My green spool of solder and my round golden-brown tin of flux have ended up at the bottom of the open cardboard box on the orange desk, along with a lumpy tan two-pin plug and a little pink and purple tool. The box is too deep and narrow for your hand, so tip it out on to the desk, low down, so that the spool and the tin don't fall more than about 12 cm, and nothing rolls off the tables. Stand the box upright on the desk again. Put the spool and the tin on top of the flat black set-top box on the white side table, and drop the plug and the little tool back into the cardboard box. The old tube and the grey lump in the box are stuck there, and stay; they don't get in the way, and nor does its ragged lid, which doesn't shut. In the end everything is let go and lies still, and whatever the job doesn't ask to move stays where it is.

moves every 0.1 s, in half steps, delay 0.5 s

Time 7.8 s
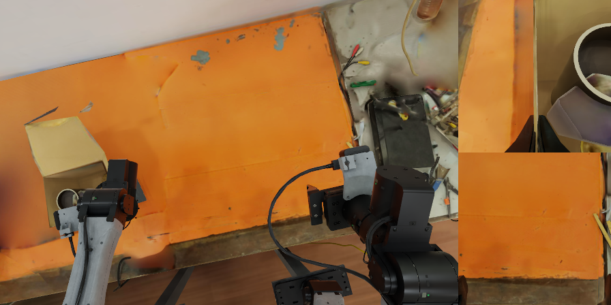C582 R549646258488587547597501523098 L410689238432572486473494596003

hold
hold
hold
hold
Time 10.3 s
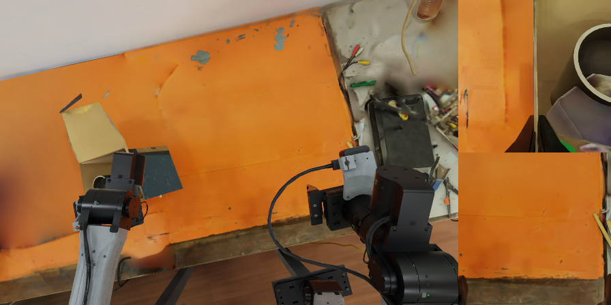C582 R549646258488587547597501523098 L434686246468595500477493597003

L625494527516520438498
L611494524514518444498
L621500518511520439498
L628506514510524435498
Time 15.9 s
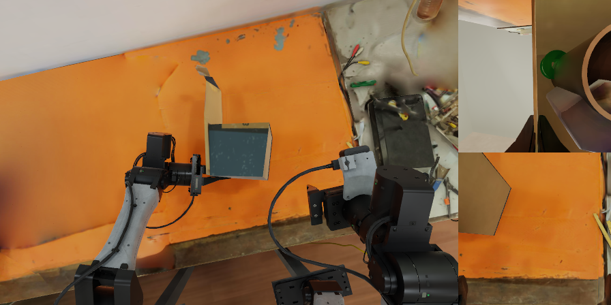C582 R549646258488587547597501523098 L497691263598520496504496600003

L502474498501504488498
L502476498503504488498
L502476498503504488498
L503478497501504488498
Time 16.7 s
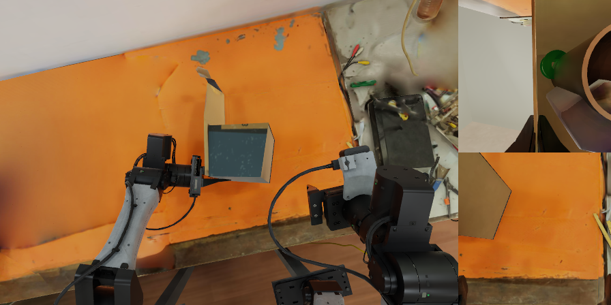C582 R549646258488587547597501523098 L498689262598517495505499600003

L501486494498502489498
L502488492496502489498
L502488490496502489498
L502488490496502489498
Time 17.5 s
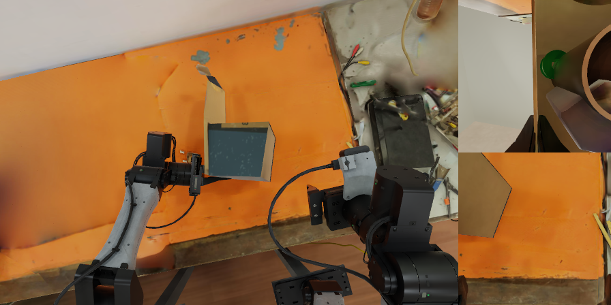C582 R549646258488587547597501523098 L498689263599516495505498600003

L502476498502504490498
L502476498502504490498
L502478498502502490498
L501484496500502490498
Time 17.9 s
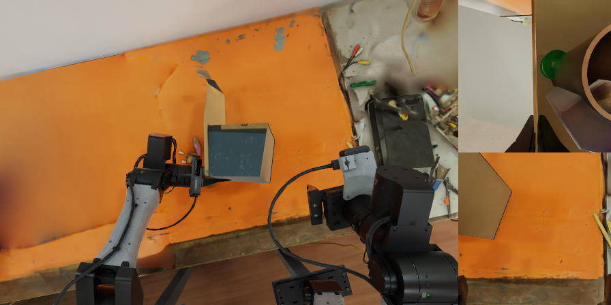C582 R549646258488587547597501523098 L498690262599515495505500600003

L501488494498502491498
L500488490498502491498
L500488490498502491498
L502488490498502491498
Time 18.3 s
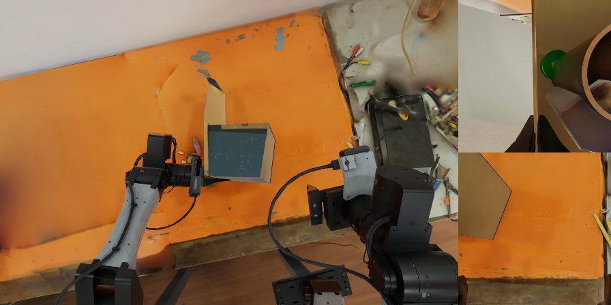C582 R549646258488588547597501523098 L498689262599515495506499600003

L501482494500504492498
L501478496502504492498
L500476498502504492498
L502478500502502490498
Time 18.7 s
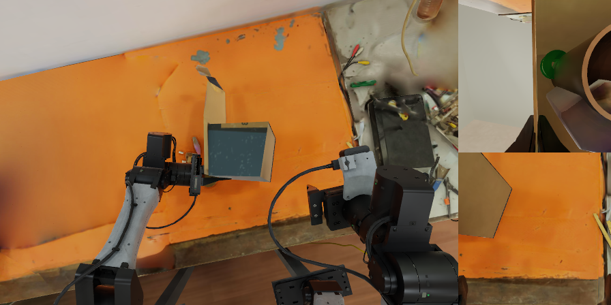C582 R549646258488588547597501523098 L498689262599515495505499600003

L502482498502502492498
L500484498502502492498
L501488494500502492498
L501488494498502491498
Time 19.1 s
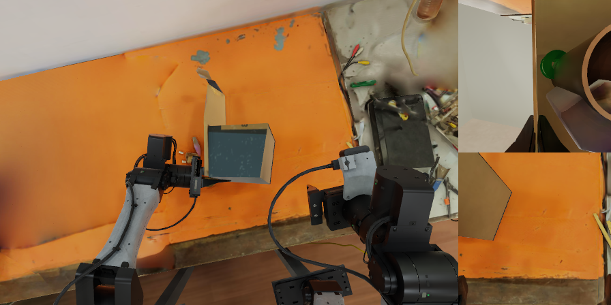C582 R549646258488588547597501523098 L498689261599515494506500600003

L501490494498502491498
L501490494498504491498
L502490492498504491498
L501490494498504491498
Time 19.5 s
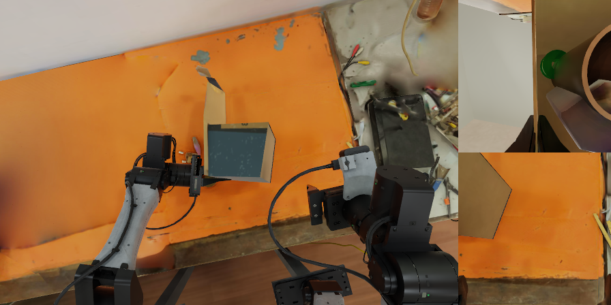C582 R549646258488588547597501523098 L498688262599515495505498600003

L501490496500502492498
L502488498500502492498
L502488498500502492498
L501490496498502491498
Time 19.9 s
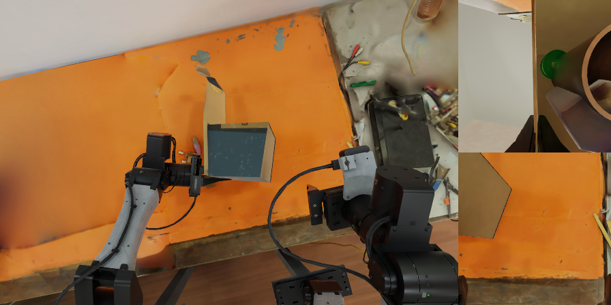C582 R549646258488588547597501523098 L498688262599515495505499600003

L501490494498502491498
L501490494498504491498
L501490494498504491498
L501488494498504491498
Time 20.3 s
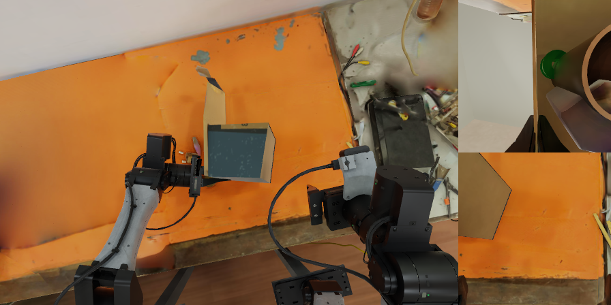C582 R549646258488588547597501523098 L498688262599515495505498600003

L500486498500502492498
L502486500500502492498
L502486500500502492498
L502486498500502492498
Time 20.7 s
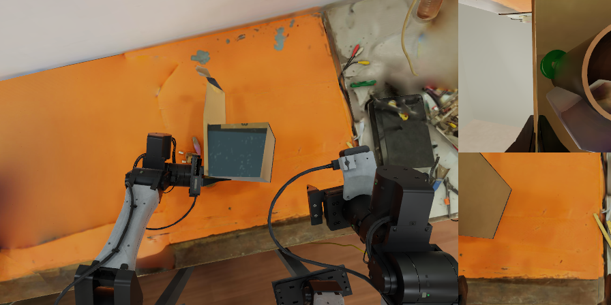C582 R549646258488588547597501523098 L498689262599515495505499600003

L502486498500502492498
L500486498500502492498
L501488496500504492498
L501488494500504492498
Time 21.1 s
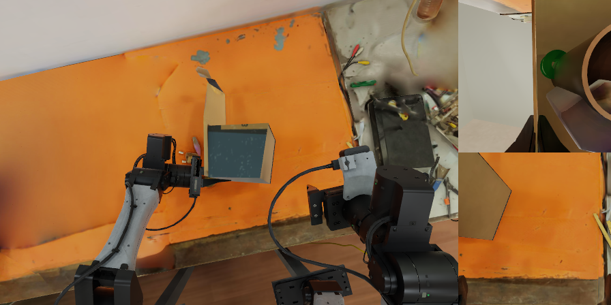C582 R549646258488588547597501523098 L498689262599515495505499600003

L501488494500504492498
L501492494498502491498
L501492494496502491498
L501494494496502491498
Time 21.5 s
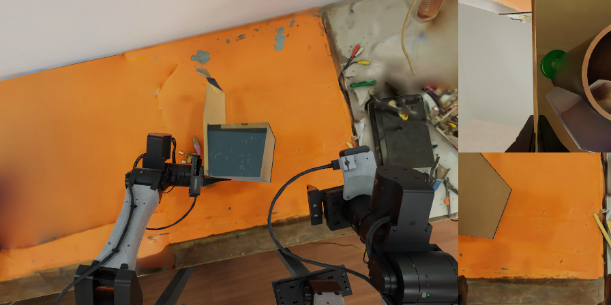C582 R549646258488588547597501523098 L498688262599515495505499600003

L502494492495504493498
L500494490495504493498
L500492492497504493498
L501492496500502492498
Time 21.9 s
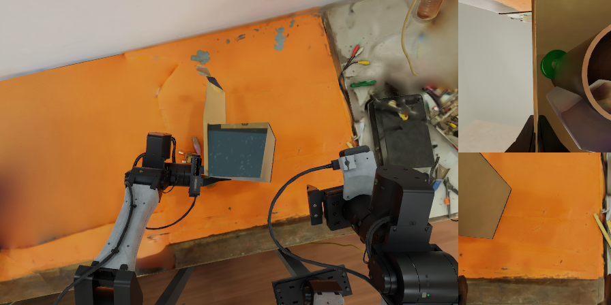C582 R549646258488588547597501523098 L498688262599515495505498600003

L502490500500502492498
L502490500500502492498
L502490498498502491498
L502490498498502491498
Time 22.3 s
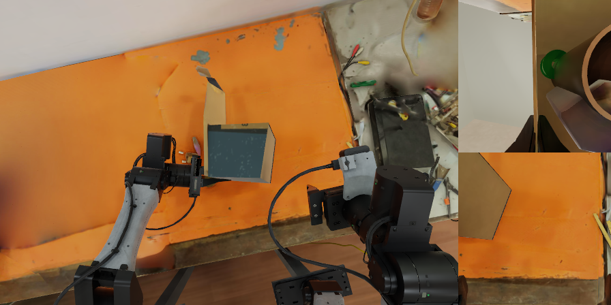C582 R549646258488588547597501523098 L498688262599515495506499600003

L509494498498504500498
L515500497498504508498
L527506498500506520498
L535514497501508533498
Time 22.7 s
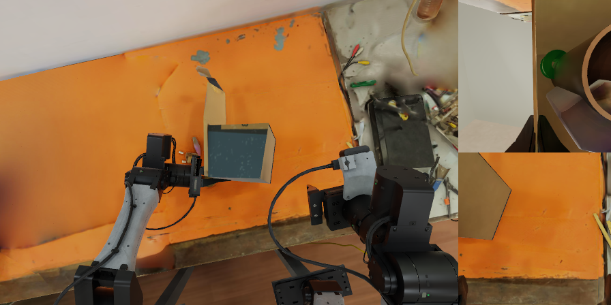C582 R549646258488588547597501523098 L498688262599515495506498600003

L539528500503506544498
L536546502504504556498
L528562502502502564498
L523570505502500568498
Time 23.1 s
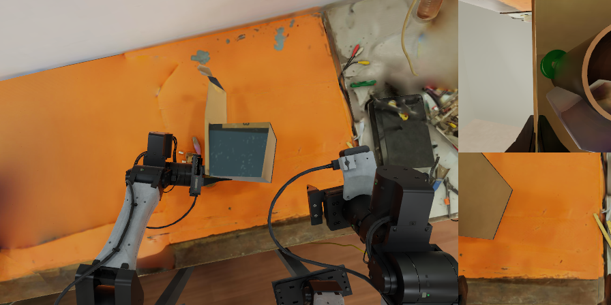C582 R549646258488588547597501523098 L499687262599515493507499600003

L519570508503500570498
L513568507504498568498
L501560506504498558498
L490558506503496552498
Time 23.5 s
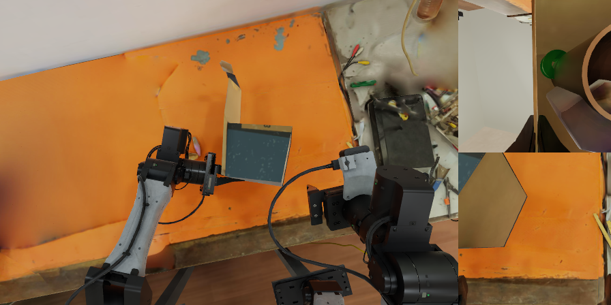C582 R549646258488588547597501523098 L508685261596526486515498599003

L484558509502494546498
L483558511503494542498
L481552514504494538498
L483548513505494534498
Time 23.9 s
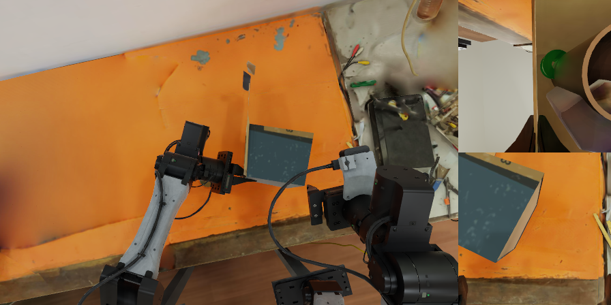C582 R549646258488588547597501523098 L515689261588545483519499598003

L483546513506494530498
L481546510506494528498
L481546512507494526498
L481546512507496526498
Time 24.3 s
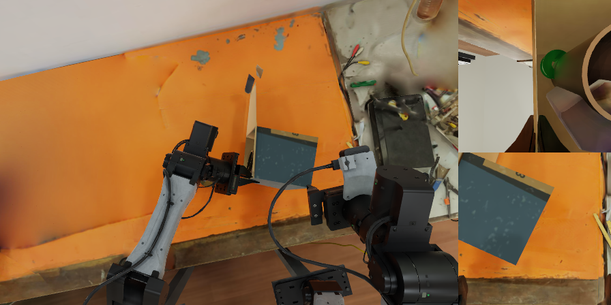C582 R549646258488588547597501523098 L515693261584552482520502598003

L479546510504496528498
L480546508504496528498
L480542508505496526498
L480536508507496526521
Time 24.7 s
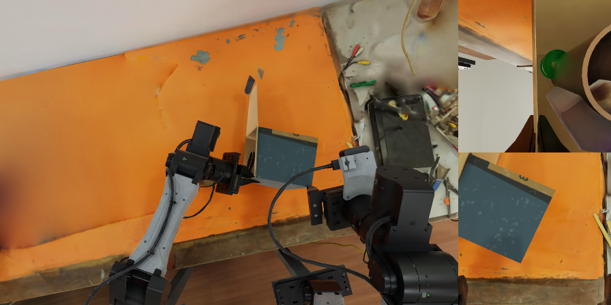C582 R549646258488588547597501523098 L516694261583553483519502598003

L480532508507496524521
L480532506505496524515
L479534504503494525500
L476534505501494525500
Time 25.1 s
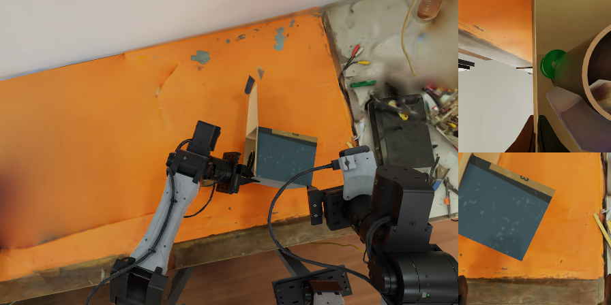C582 R549646258488588547597501523098 L516695261582554482519503598003

L476532505501494525500
L479528504502494529500
L481524502503494531500
L485518503506496538500
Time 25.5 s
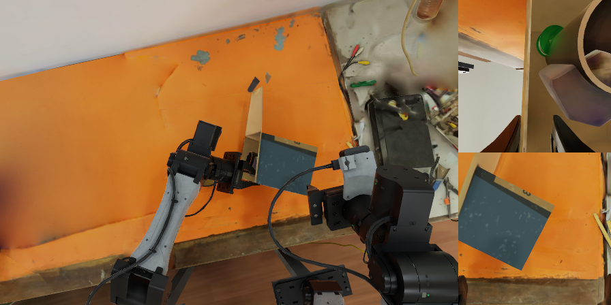C582 R549646258488588547597501523098 L516695262583554483520500598023

L489512504509496543500
L489506504512496548500
L483512502510494549500
L479512502508494547500
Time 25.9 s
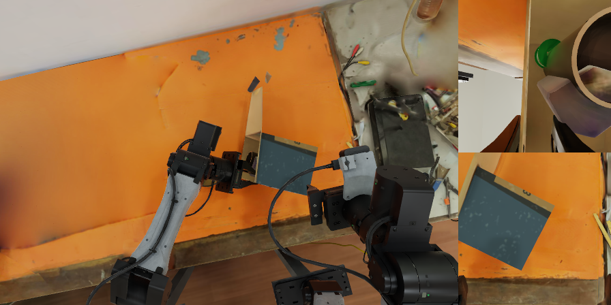C582 R549646258488588547597501523098 L515698262578561485519500598023

L476510505507492542500
L474512505504492536500
L474514505504492529500
L477516503501494523500
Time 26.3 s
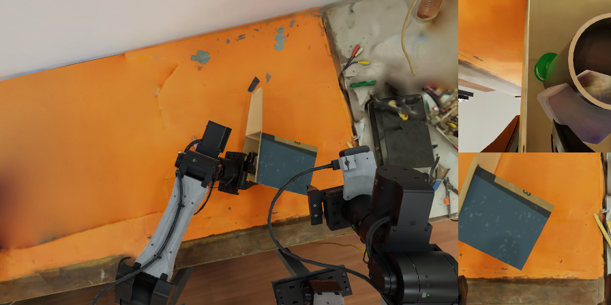C582 R549646258488588547597501523098 L516699262567573487520498598023

L481514504501494516500
L483510504501496513500
L487510505500496510500
L487508503500496510500
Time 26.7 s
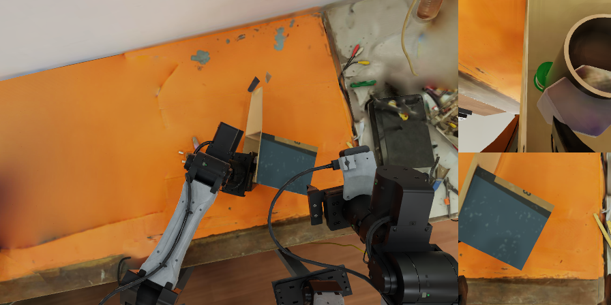C582 R549646258488588547597501523098 L515698262556582491520497598023

L489508504500496508500
L491508502501498506500
L496506501
L498506500
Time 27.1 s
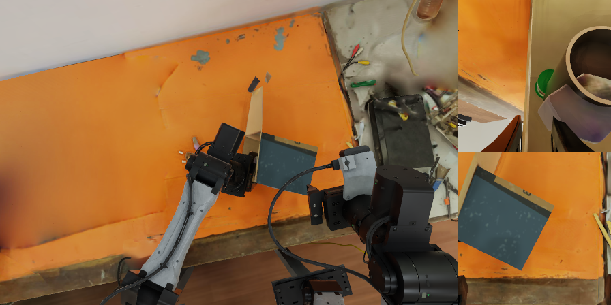C582 R549646258488588547597501523098 L514699262553584492519497598023

hold
hold
hold
hold
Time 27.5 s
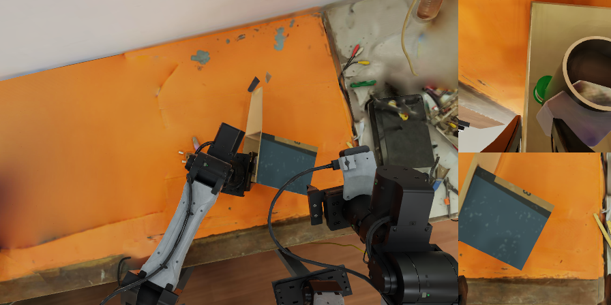C582 R549646258488588547597501523098 L513700263550586493518497598023

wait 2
L505504495498502500500
L510504490500506498500
L515506487500508498500
L518508485501510496500
L513508488501508496500
L506506491500506498500
L505502497
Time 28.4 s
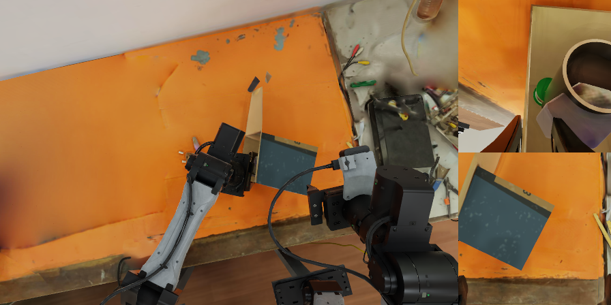C582 R549646258488588547597501523098 L513700263550586493518497598023

L504500499
L504500499501504496477
L504498499501504496477
L502500498501504496493
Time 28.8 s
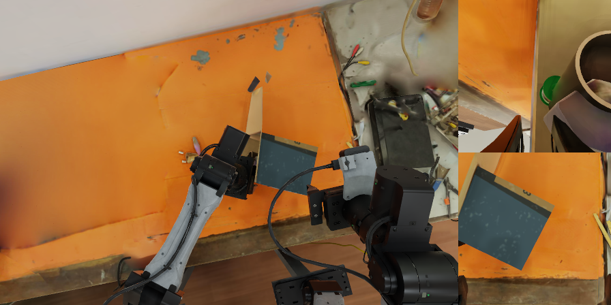C582 R549646258488588547597501523098 L515701261550586491521498598023

hold
hold
hold
L498490500498498498498
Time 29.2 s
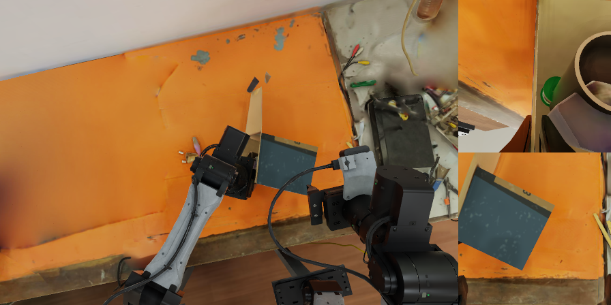C582 R549646258488588547597501523098 L515701260551586491523497597003

L496476499497496497498
L489468504493492484498
L483458511489486473498
L477456509490484463498
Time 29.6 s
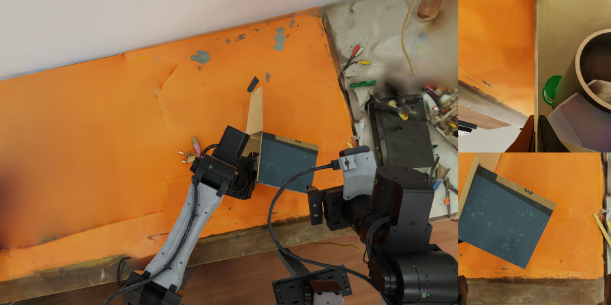C582 R549646258488588547597501523098 L515701261551586491524496597003

L473452511491484457498
L474454509497486456498
L479452512502490455498
L489452514504494456498
L493454515505496458498
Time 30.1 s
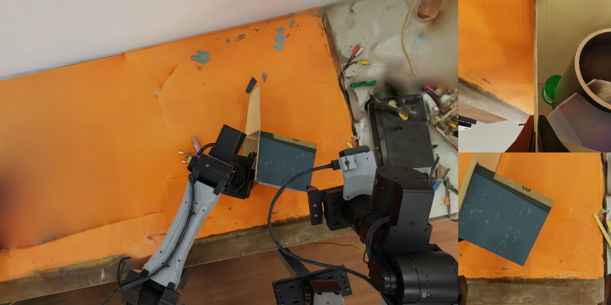C582 R549646258488588547597501523098 L514700261557581489520499598003

L497456516507498460498
L499458514508498463498
L503460515508500463498
L505460515510500463498
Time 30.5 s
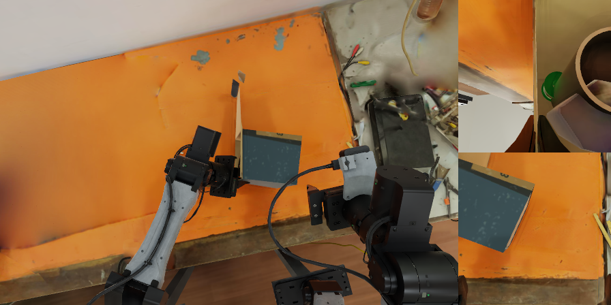C582 R549646258488588547597501523098 L508699261571570490512502599003

L506460518510502465498
L508460518510504463498
L510458521510504463498
L509456523509506459498
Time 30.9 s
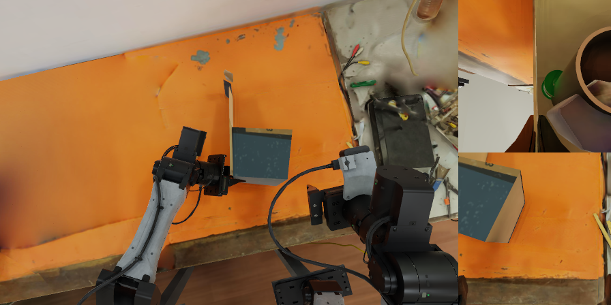C582 R549646258488588547597501523098 L506699262580560491509504600003

L509448523508506455498
L511442523510506453498
L513436523510508453498
L514430521513508452498
